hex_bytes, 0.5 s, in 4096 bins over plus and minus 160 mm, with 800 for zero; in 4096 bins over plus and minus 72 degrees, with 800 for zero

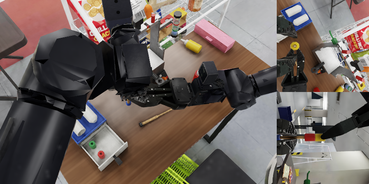R -25 572 309, -97 -20 -16, -16 0 99, 7. L -34 496 306, -7 90 42, 99 0 16, 42. Camera 774, -1 87 49, 100 1 0

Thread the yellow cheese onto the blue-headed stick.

80E801803800800800FFF7EA7F76C27FE7F67FC833
